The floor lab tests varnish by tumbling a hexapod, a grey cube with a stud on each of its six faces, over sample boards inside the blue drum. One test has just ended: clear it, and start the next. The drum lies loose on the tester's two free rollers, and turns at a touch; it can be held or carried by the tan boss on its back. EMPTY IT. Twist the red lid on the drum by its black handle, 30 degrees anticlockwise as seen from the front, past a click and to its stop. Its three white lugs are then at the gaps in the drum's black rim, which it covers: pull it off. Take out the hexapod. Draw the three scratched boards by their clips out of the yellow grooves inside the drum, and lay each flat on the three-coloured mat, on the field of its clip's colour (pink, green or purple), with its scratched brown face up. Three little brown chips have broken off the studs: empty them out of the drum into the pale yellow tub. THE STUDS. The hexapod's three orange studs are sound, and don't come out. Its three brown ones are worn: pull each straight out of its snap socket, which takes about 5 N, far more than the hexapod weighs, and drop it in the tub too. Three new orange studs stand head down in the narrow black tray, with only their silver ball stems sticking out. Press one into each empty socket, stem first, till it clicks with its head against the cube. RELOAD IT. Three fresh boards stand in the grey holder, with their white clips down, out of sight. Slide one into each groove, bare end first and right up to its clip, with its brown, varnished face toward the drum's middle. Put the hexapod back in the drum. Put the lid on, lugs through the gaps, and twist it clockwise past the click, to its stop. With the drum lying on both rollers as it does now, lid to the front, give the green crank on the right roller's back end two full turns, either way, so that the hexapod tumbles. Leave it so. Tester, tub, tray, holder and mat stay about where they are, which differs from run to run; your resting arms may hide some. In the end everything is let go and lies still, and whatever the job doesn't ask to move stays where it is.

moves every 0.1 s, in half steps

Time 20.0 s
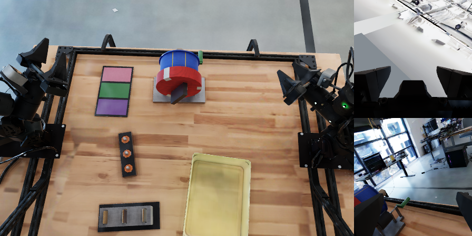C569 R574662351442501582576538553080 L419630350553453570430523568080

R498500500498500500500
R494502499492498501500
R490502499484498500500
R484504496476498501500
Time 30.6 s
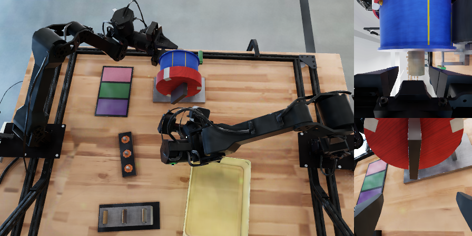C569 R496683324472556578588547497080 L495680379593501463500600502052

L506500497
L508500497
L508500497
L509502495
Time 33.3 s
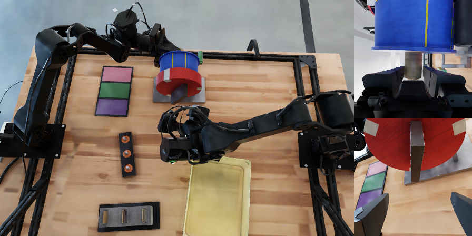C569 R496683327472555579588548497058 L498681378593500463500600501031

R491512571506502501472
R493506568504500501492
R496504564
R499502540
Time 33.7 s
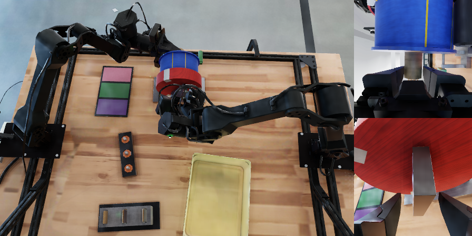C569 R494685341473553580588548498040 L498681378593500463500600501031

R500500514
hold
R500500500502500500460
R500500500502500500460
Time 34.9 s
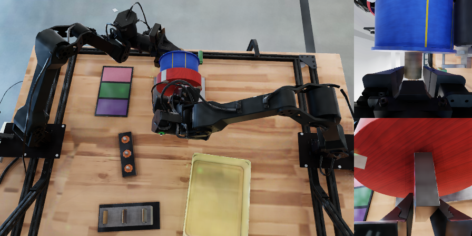C569 R495685341483558580595531498014 L498681378593500463500600501031

R502502502499502462490
R504502501497502459490
R504502501497502459490
R504500501499502462490
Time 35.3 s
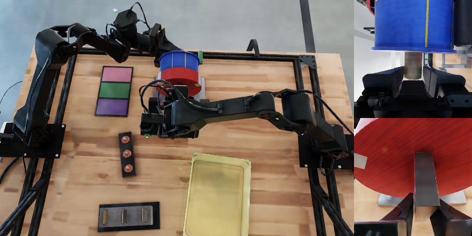C569 R495685341501561579600503496014 L498681377593500463500600501031

R502500500499500478490
hold
R500502484
R500504466
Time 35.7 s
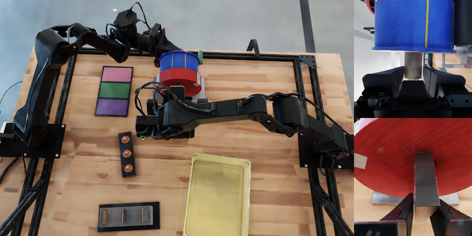C569 R495685339505561579600497496014 L498681377593500463500600501031

R499504460
R498502466
R497500473
R499498480
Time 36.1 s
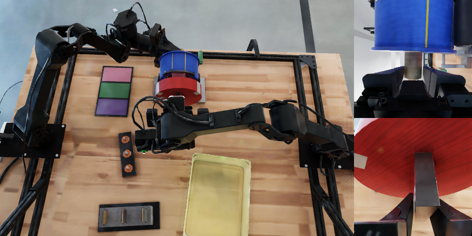C569 R495686333505561579600497496014 L498681377593500463500600501031

R500500484
R500502486
R500502488
R499500490
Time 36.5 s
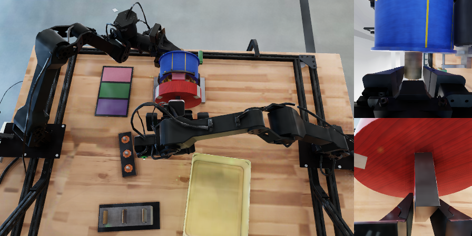C569 R495686330505560580600497496014 L498681377593500463500600501031

R499500490
R499500490
R501500492
hold
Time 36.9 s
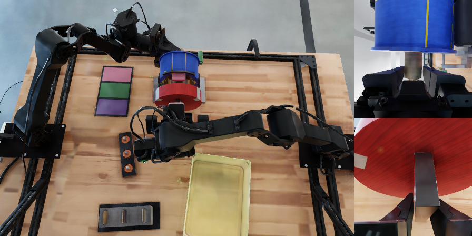C569 R495686328505560580600497497014 L498681377593500463500600501031

hold
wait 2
R529494498491506507490
R558490491484512514490
R568490490480514516490
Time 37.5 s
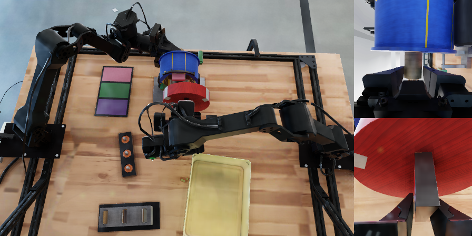C569 R502684327505566575600502491014 L498681377593500463500600501031

R569492493480514516490
R571492497478514517490
R561494500482512514490
R558496503480514516490
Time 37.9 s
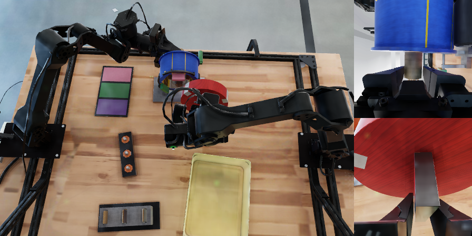C569 R515682327504576565597511480014 L498681377593500463500600501031

R565498508478516517490
R549498508482512514490
R545500512482514516490
R554500517477516519490
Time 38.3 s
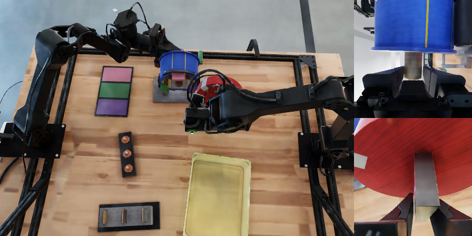C569 R526681329502584554593518468014 L498681377593500463500600501031

R565504528471520523490
R562506532471520523490
R560508534473520523490
R558508532473520523490
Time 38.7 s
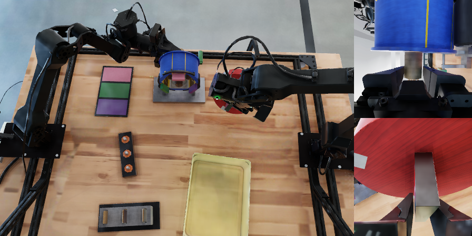C569 R539682335494593536583525450014 L498681377593500463500600501031

R558506534471520523490
R560506534471518523490
R560506534473518523490
R560506534473520521490
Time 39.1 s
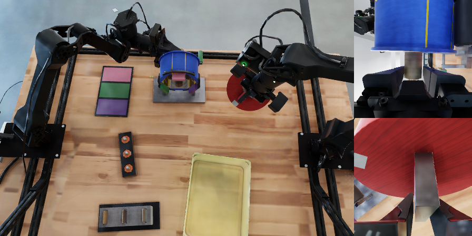C569 R551683341483597518570525433014 L498681377593500463500600501031

R560504534473520523490
R560504534473518523490
R556508533473518523490
R552508535473520523490
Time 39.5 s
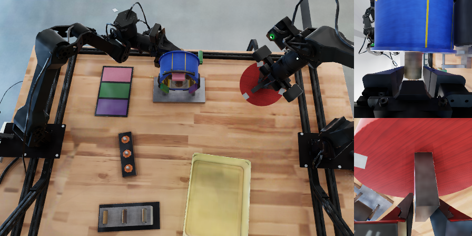C569 R562684348469595504555521419014 L498681377593500463500600501031

R548512536471520523490
R546514536471520523490
R539516539473518523490
R535518541473520523490
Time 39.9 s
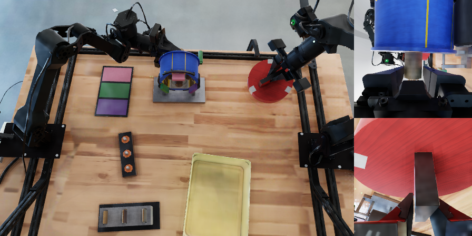C569 R571687355454588491539511409014 L498681377593500463500600501031

R531520540473520523490
R529522540473518521490
R522528533480514518490
R517532524484512514490
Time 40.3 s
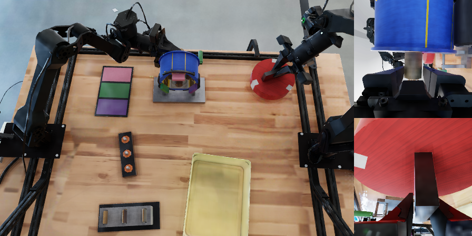C569 R576692362441579483527500404014 L498681377593500463500600501031

R510540513491506509490
R505544509496502503490
R500530502
R498510500
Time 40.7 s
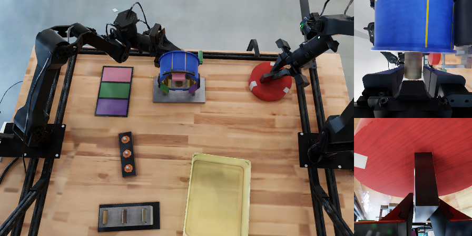C569 R577698364439577483525498403014 L498681377593500463500600501031

R500500500500500500527
R500500500500500500527
R500500500500500500522
hold
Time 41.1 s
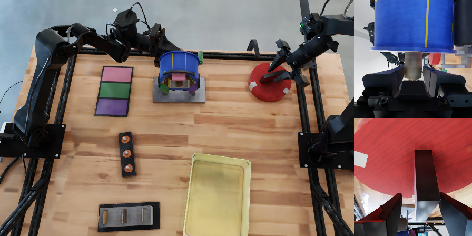C569 R577698363439577482525498403039 L498681377593500463500600501031

hold
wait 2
R490466497506502501500
R481434492510504499500
R458444485520506499500
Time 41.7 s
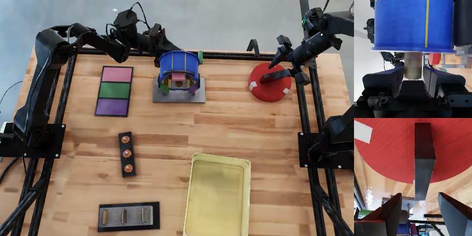C569 R574691362439578487524503403039 L498681377593500463500600501031

R440472478526508499500
R454492482520506499500
R454494484520508499500
R442494479527508497500
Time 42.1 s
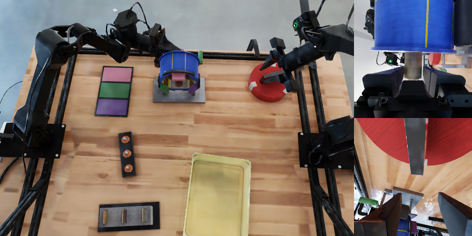C569 R563689358440580503520518404039 L498681377593500463500600501031

R448496481524508499500
R450494484524508499500
R442492479526508499500
R448494479522508499500
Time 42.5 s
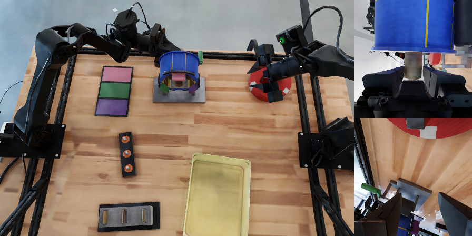C569 R552688355442579521515536408039 L498681377593500463500600501031

R450492482524510499500
R442494477529510498500
R450494482522508499500
R452496484522508499500
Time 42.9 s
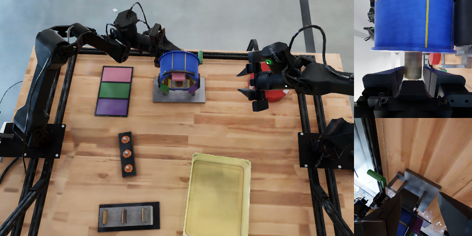C569 R542687351445575538511551415039 L498681377593500463500600501031

R440496480527510497500
R452496484522510499500
R453496486524510499500
R442496483529508498500
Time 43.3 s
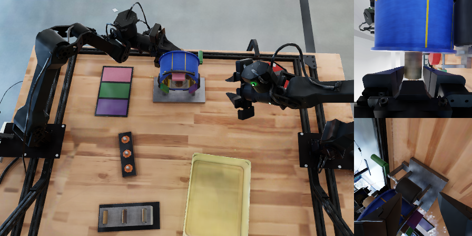C569 R532686348449567553509566425039 L498681377593500463500600501031

R453496488522508499500
R453496492524510499500
R441500486529510496500
R455496488522508499500
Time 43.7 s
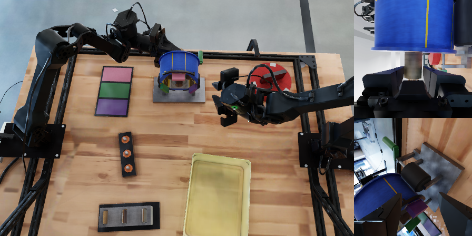C569 R521685346454556569506579439039 L498681377593500463500600501031

R457496492522508499500
R441500490529510496500
R427498489537512497500
R431498491537514497500
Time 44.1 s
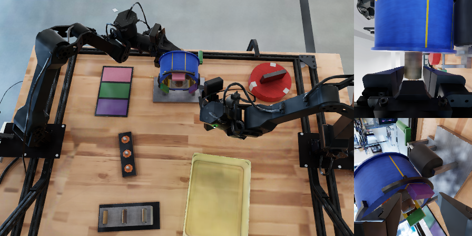C569 R509685344459541581505590457039 L498681377593500463500600501031

R458500495522508499500
R464498497520506499500
R462502499522508499500
R458502497522508499500
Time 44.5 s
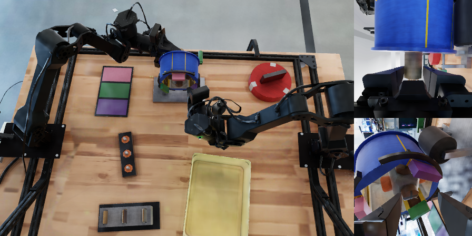C569 R501686344463528589504596472039 L498681377593500463500600501031

R476500499512506498500
R480502499510504497500
R478502497510504499500
R478502497512504500500
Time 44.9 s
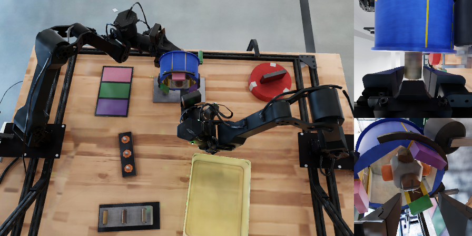C569 R496686343466520592505598480039 L498681377593500463500600501031

R482498500510502499500
R488502500506502499500
R490500499506502499500
R490500499506502501500
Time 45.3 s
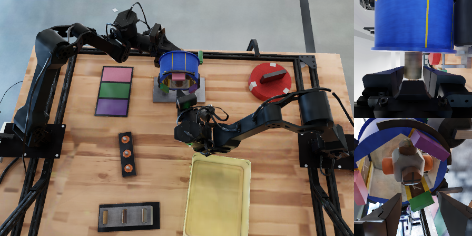C569 R494686343467516593505599485039 L498681377593500463500600501031

R488502498506502501500
R490502501
R492500501504502499500
R496500499
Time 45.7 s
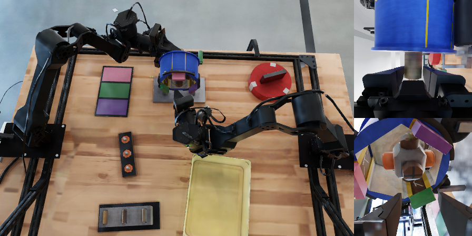C569 R492686343468513594505599488039 L498681377593500463500600501031

hold
hold
hold
R507498509507500491500
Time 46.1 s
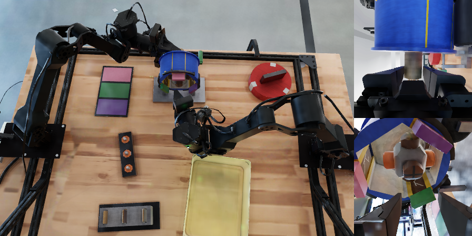C569 R492686343468512594506599489039 L498681377593500463500600501031

R516496518515500480500
R515496522515498474500
R513498524515498476500
R507500525512498483500
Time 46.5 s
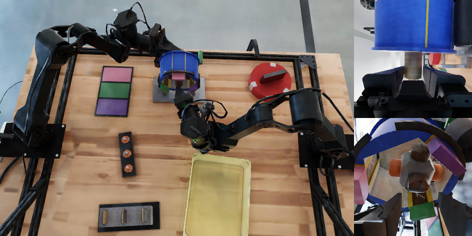C569 R495685348469508595521598499039 L498681377593500463500600501031

R503500527510500487500
R498500528505500493500
R493500527
R494500515
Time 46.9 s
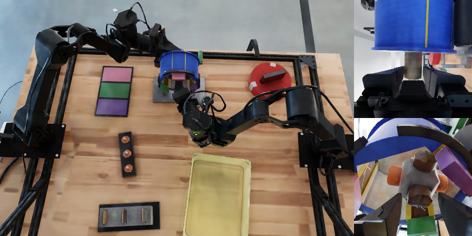C569 R494685353469506595525597502039 L498681377593500463500600501031

R497500506
R500500500500500498460
R500502500500500498460
R500500500500500500473
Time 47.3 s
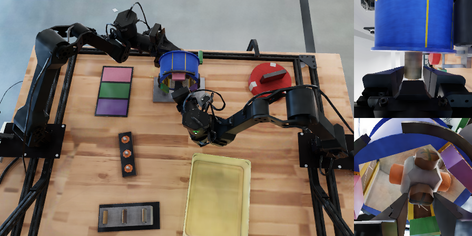C569 R494685353469506595525597502025 L498681378593500464500600501031

R500504500500500500475
R500504500500500498475
R500502500500500498475
R500496500
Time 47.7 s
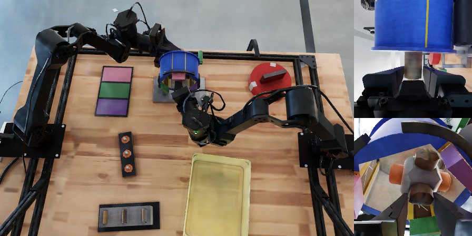C569 R494685353469506595525597502025 L498681378593500464500600501031

R500492500
R498498469
R498500439498498500490
R499500447
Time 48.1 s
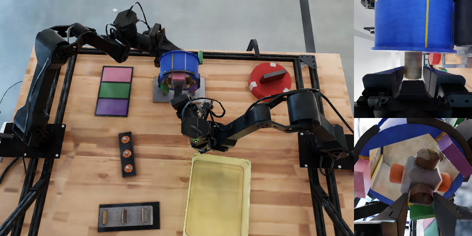C569 R493685346468507595527596502025 L498680378593500463500600501031

R502502452496498498490
R507504446497496496490
R510502439493492491490
R513504447491488491490
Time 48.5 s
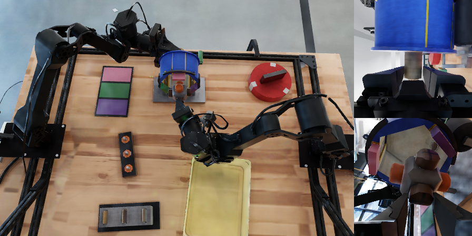C569 R495685335465511593530595500025 L498680378593500463500600501031

R519502458488484484490
R523506465486482482490
R526504473482478480490
R531508480481476477490
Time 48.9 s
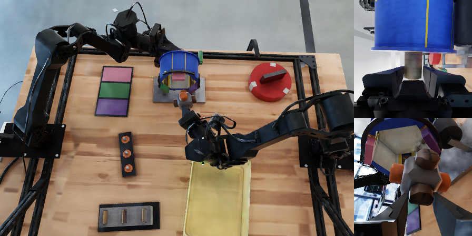C569 R500686329456526586543590494025 L498680378593500463500600501031

R533506482479474475490
R535506482481474473490
R534504484481474475490
R534506484479474475490
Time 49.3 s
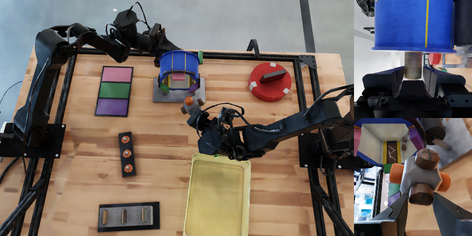C569 R507687325449547572559580490025 L498680378593500463500600501031

R535506482479474475490
R536506482479474475490
R536506484481474473490
R536506486481474473490
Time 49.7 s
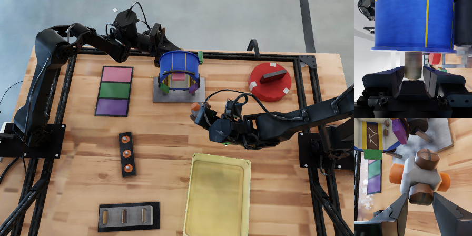C569 R515689322448566555575566490025 L498680378593500463500600501031

R536504488481474475490
R536504488479474475490
R537504491479474475490
R537504491479472475490
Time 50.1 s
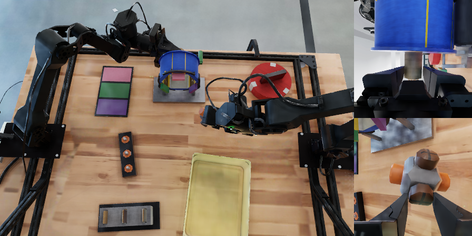C569 R523690320454582534586550495025 L498680378593500463500600501031

R539504493481472475490
R539504493481474475490
R539504495481474475490
R541504497479474475490
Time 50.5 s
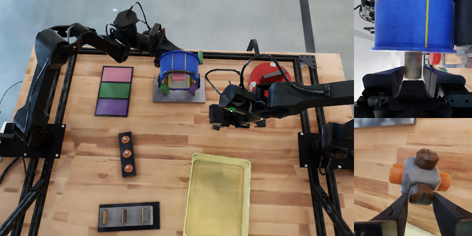C569 R531690319465593514594535505025 L498680378593500463500600501031

R540504499479474475490
R542504499479474473490
R542504499479474473490
R542504501479474475490
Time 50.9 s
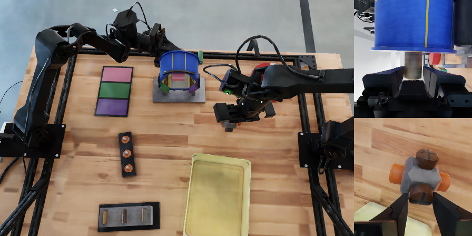C569 R539691319482598494597519517025 L498680378593500463500600501031

R542504499481474475490
R542502499481474475490
R526502499488484484490
R522502501488486486490
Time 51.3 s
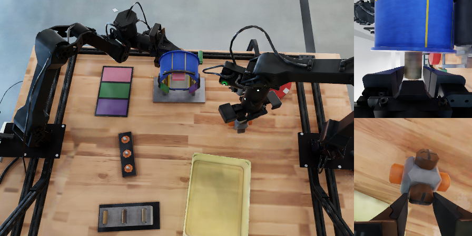C569 R546691319498598481595508530025 L498680378593500463500600501031

R524502499488486486490
R524500499488484486490
R514500500493490491490
R510500501495494493490
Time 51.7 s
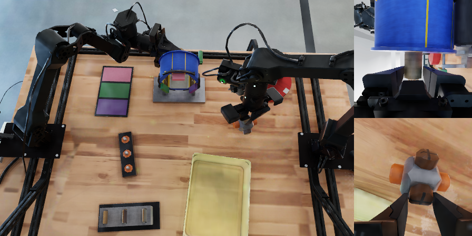C569 R550691319507596475593503537025 L498680378593500463500600501031

R512500502493494493490
R512502500493492493490
R512500500495492493490
R510500499495494493490
